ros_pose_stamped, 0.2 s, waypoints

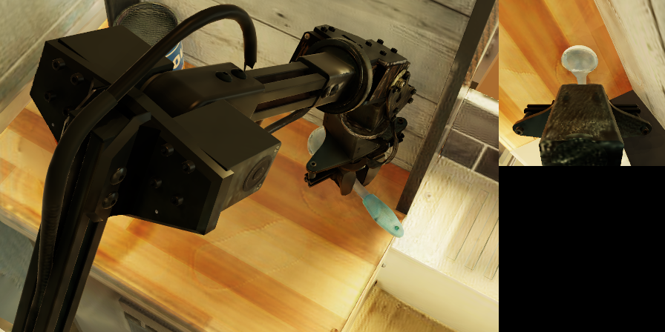R 361 -41 44, -1 1 -100, 90 -43 -1, 14. Camera 30 -159 645, 41 29 -87, 57 -82 0
pose: {position: {x: 0.3605, y: -0.0411, z: 0.0439}, orientation: {x: -0.846, y: -0.534, z: 0.001, w: 0.006}}
gripper: {position: 0.0138}

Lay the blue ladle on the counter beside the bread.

pose: {position: {x: 0.3316, y: -0.0251, z: 0.0425}, orientation: {x: -0.853, y: -0.522, z: 0.000, w: 0.005}}
gripper: {position: 0.0000}
